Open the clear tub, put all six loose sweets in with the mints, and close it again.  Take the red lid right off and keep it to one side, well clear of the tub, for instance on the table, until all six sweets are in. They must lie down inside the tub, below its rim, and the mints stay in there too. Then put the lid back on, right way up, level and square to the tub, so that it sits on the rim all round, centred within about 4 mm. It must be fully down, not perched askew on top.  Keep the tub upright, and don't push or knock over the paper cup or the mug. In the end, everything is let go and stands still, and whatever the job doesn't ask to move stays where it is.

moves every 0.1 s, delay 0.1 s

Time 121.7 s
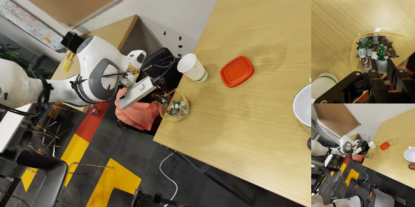C536 R401625373499600503401499487020e376484285

R497505510497495498490
R498504509497496499490
R501503507497497499490
R503503505497498498490
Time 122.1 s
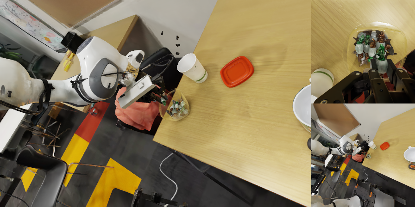C536 R399626375499600503402499483020e376485286

R504502504497498498490
R503502503497499498490
R503502503497499498490
R503502503497500499490
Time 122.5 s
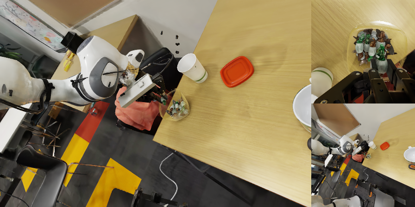C536 R399626375499600502402499481020e376485287

R503502502
R503502501
R502501500
hold
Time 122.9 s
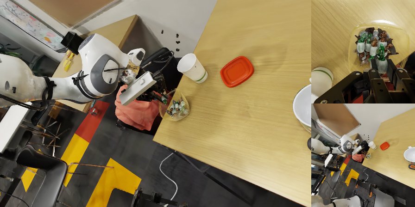C536 R400626376499600500402499480020e377486288

hold
hold
hold
hold
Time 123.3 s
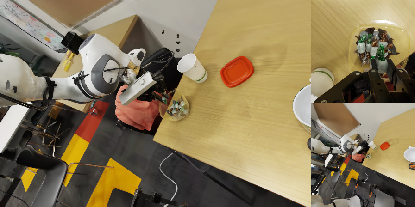C536 R400627376500600499402499481020e377486289

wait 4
R500508500
R501516501
R501522501
R501525502
R500524504
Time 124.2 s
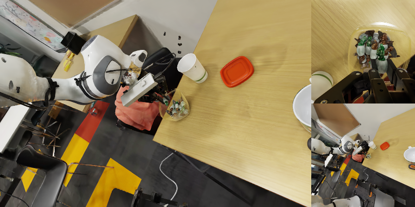C536 R400629375499600498402499481020e377487290

R500521505
R500518506
R501515506
R501515506
